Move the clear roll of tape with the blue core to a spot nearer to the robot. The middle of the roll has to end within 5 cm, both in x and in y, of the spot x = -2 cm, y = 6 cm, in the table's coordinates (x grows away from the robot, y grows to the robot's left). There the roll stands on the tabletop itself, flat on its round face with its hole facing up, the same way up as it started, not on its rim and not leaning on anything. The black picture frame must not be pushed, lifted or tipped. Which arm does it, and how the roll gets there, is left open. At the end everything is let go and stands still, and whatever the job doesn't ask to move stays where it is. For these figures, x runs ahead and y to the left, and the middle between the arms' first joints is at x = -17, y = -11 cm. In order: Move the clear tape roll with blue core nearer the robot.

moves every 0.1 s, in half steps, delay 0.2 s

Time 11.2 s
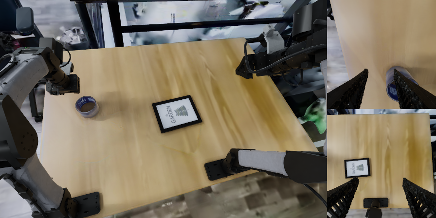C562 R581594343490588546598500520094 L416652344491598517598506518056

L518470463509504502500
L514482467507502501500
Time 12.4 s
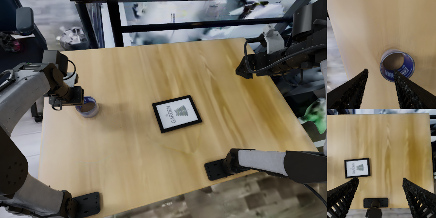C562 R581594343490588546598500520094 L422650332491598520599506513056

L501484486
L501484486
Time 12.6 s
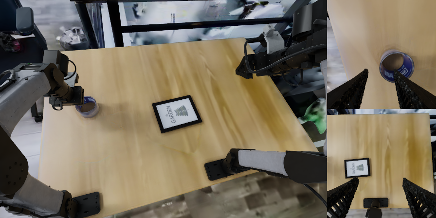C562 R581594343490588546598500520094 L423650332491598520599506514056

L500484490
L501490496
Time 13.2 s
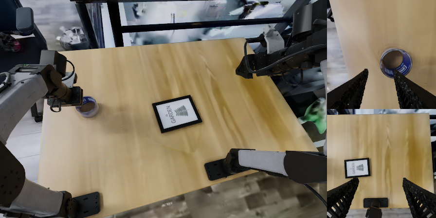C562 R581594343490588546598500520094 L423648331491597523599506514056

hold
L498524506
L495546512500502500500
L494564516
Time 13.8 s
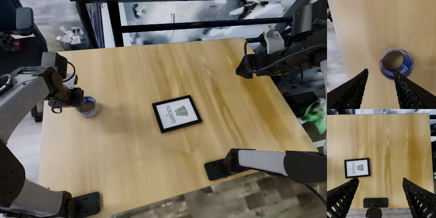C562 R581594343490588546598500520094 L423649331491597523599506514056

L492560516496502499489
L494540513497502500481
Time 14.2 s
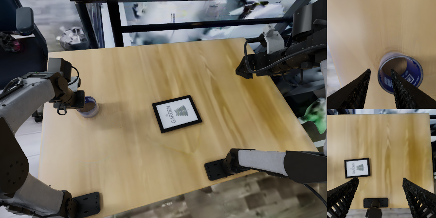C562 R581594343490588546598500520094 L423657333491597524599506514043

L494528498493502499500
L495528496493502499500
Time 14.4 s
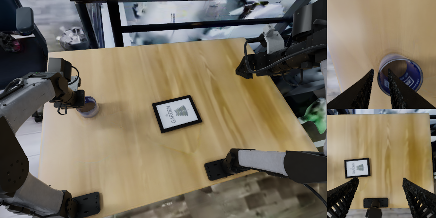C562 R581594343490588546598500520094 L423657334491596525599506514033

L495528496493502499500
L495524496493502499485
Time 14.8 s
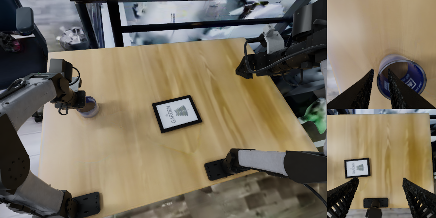C562 R581594343490588546598500520094 L423659334491597524599506514029

hold
hold
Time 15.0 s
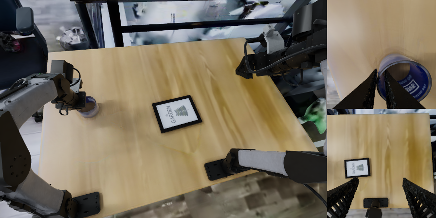C562 R581594343490588546598500520094 L423661334491597522599506513018

hold
L500498500500500500482
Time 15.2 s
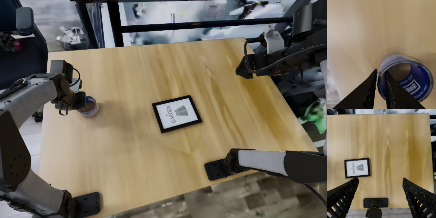C562 R581594343490588546598500520094 L422661334491597522599506513018

L500498500500500500482
L500498500500500500494
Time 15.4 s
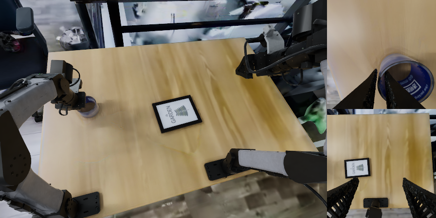C562 R581594343490588546598500520094 L422661334491597522599506513013

L500498500501500498494
L500498500501500498494
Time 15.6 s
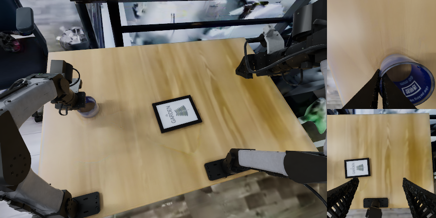C562 R581594343490588546598500520094 L422661334491597522599506513007

L502484501
L500470500
L504434493
L507398488
L506404489
L506422489
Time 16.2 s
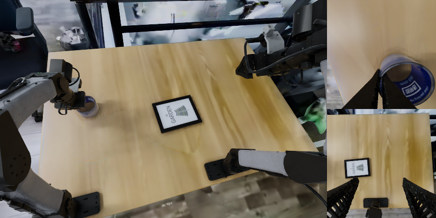C562 R581594343490588546598500520094 L422659334491597521599506513007

L507450488
L507468488
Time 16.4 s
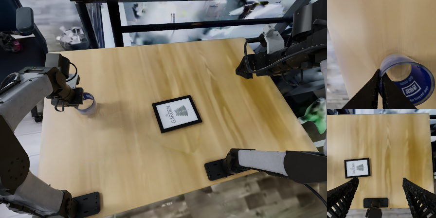C562 R581594343490588546598500520094 L422653334491597522599506513007

L508468494
L508466496
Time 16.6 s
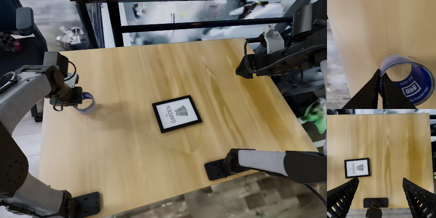C562 R581594343490588546598500520094 L422652333491597522599506513007

L506468499
L503472503
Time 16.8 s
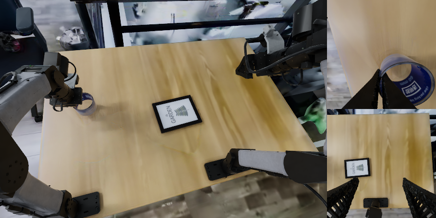C562 R581594343490588546598500520094 L422652332491597520599506513007

L503484503
L503496500
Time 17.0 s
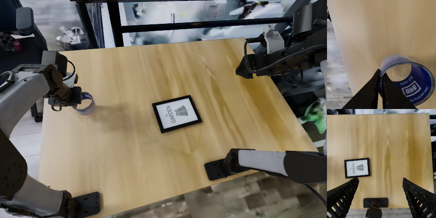C562 R581594343490588546598500520094 L422649332491597522599506513007

L503504500
L503504500
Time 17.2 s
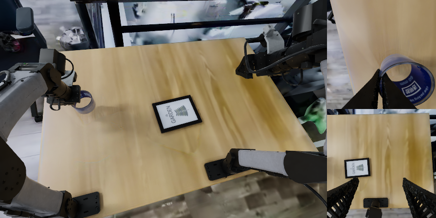C562 R581594343490588546598500520094 L422648333491597523599506513007

L503504503
L503504503
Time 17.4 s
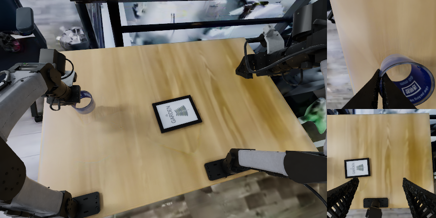C562 R581594343490588546598500520094 L422648332491597523599506513007

L503504503
hold
hold
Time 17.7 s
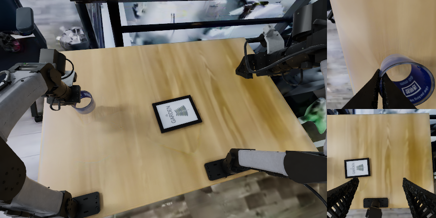C562 R581594343490588546598500520094 L422648332491597523599506513007

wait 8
L515496476497506500494
L528490453497512500494
L540486429497518500494
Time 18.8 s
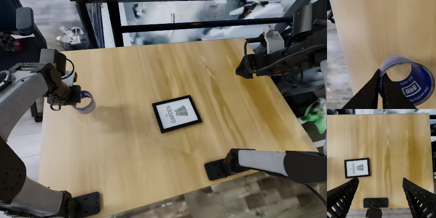C562 R581594343490588546598500520094 L422648332491597523599506513007

L546478413500520500494
L546476413502522501494
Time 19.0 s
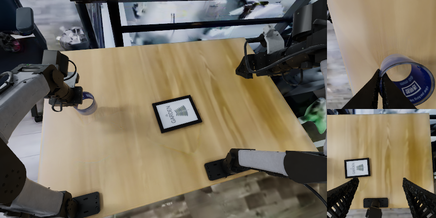C562 R581594343490588546598500520094 L425648330491597522599506511007

L533484434500518500494
L533494434497520500494
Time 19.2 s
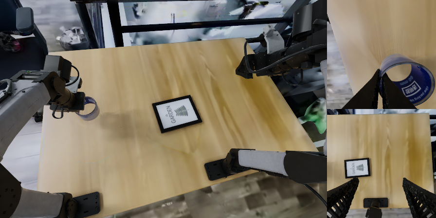C562 R581594343490588546598500520094 L429646324492597524600506507007

L535502426497520500494
L546502413497524500494
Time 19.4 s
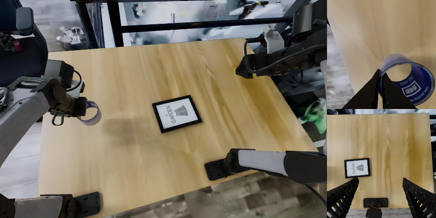C562 R581594343490588546598500520094 L431644320493597525600506503007

L533496434500520500494
L532498436500518500494
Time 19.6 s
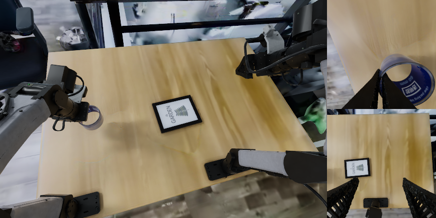C562 R581594343490588546598500520094 L434644315494597524600507500007

L534510427497520500494
L543514413496522499494
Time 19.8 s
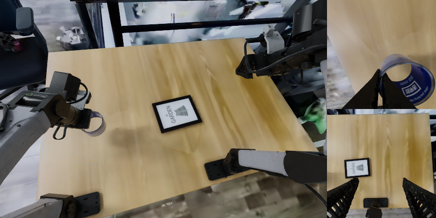C562 R581594343490588546598500520094 L438643309495597525600507493007

L529508433498516499494
L527520436497514500494
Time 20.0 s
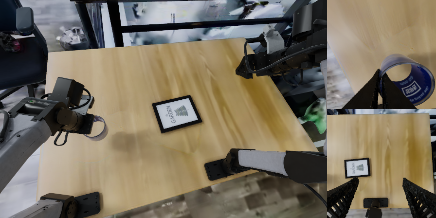C562 R581594343490588546598500520094 L442643304497597525599507488007

L528536432497514500494
L534546424496516499494
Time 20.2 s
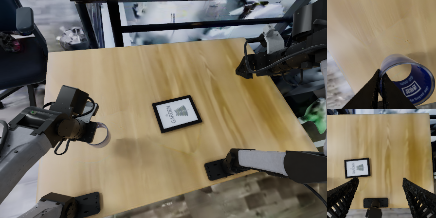C562 R581594343490588546598500520094 L444643300498597526598507483007

L522532445500510500494
L513534472503506500494
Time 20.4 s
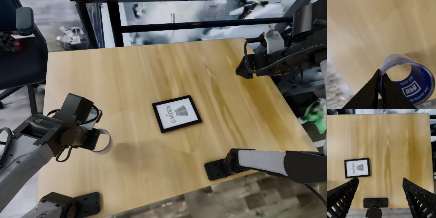C562 R581594343490588546598500520094 L448646293499597523597506476007

L504542485503504500494
L503550490503506500494
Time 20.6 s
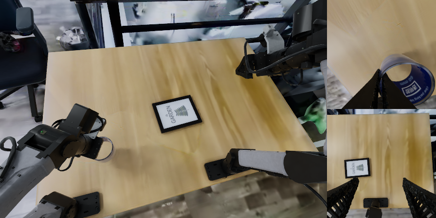C562 R581594343490588546598500520094 L450648288501597522596506472007

L504542498507506498494
L508532506510506498494
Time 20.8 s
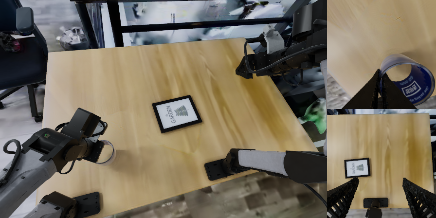C562 R581594343490588546598500520094 L450652286500598520596506471007

L507522511510504498494
L507518511510504498494
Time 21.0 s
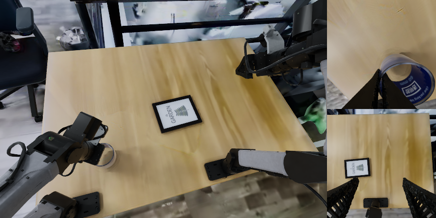C562 R581594343490588546598500520094 L450655285500598519595506471007

L502520510510504498494
L502524507507502498494
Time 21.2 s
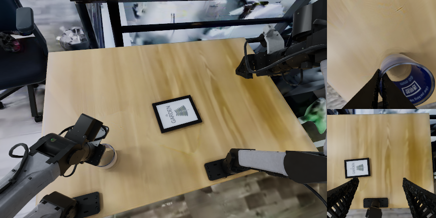C562 R581594343490588546598500520094 L451657285501598520595506470007

L501524506506502499494
L501524508506502499494
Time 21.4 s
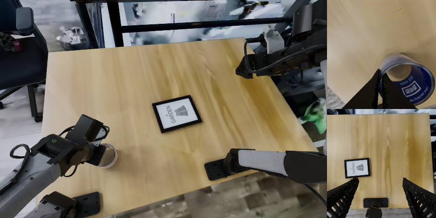C562 R581594343490588546598500520094 L451657285501598521595506470007

L501522506
L499518504
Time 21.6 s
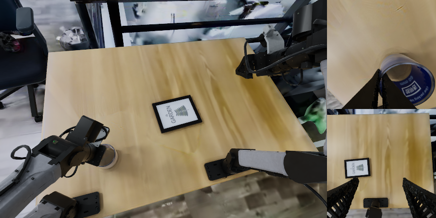C562 R581594343490588546598500520094 L451659285501598522595505470007

L499514504
L499512504
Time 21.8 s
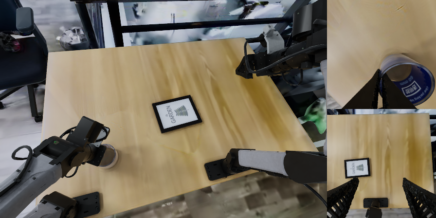C562 R581594343490588546598500520094 L451660285502597522595505470007

L500512503
L499514502
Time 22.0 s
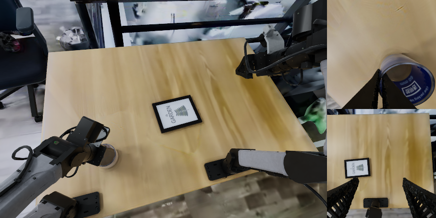C562 R581594343490588546598500520094 L451660286502597523595505470007

L499510502
L499506502
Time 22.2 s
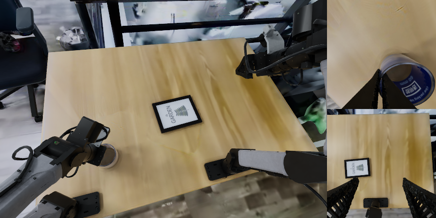C562 R581594343490588546598500520094 L451660286502597523595505470007

L499504502
L500504500
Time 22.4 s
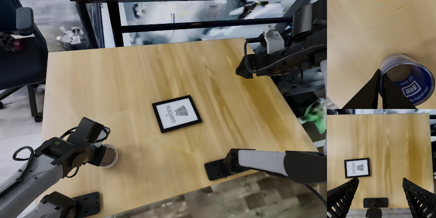C562 R581594343490588546598500520094 L451661286502597523595505470007

L500504500500502500524
L500504500500502500524
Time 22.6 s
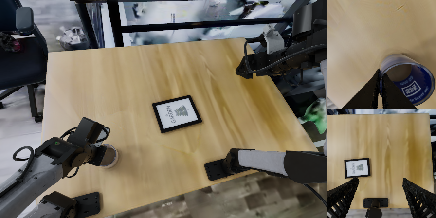C562 R581594343490588546598500520094 L451661286502597523595505470007

L498504499500502500517
hold
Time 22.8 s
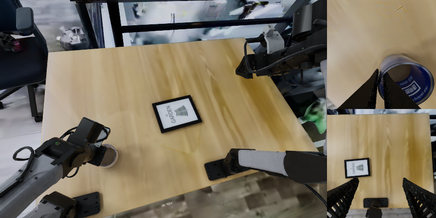C562 R581594343490588546598500520094 L451661286502597524595505469020

hold
hold
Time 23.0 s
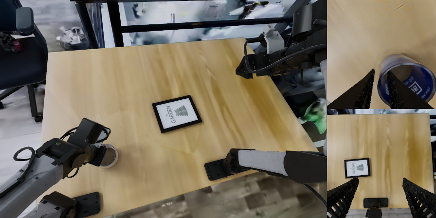C562 R581594343490588546598500520094 L451662286502597524595506469029

L498496499500500500526
L498494499500500500526
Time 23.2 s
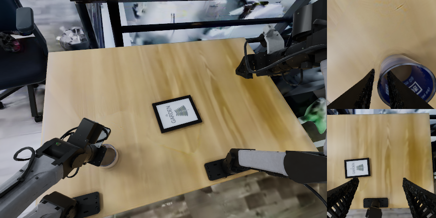C562 R581594343490588546598500520094 L451662286502597524595506468029

L498476499500500500513
L498458499
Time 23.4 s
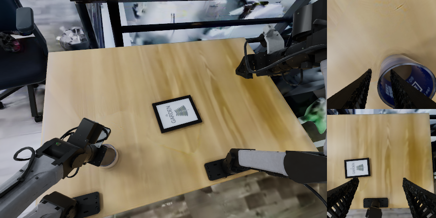C562 R581594343490588546598500520094 L451662286502597524595506468042

L500422500
L500394500
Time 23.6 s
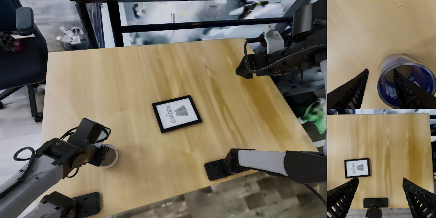C562 R581594343490588546598500520094 L451661286502597524595506468055

L498386496
L493394484495498503500
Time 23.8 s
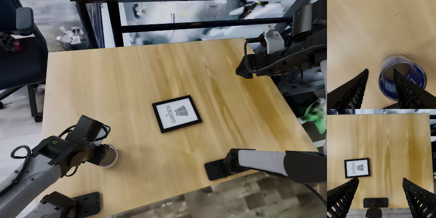C562 R581594343490588546598500520094 L452656288503597526595506468055

L489434473489498504500
L489466470489498504500
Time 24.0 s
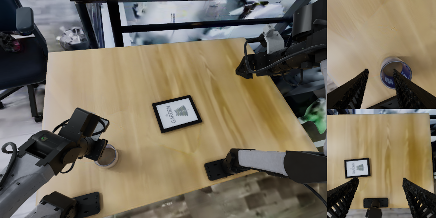C562 R581594343490588546598500520094 L453646290504596529595506468055

L490490471489498504500
L494490479493498502500
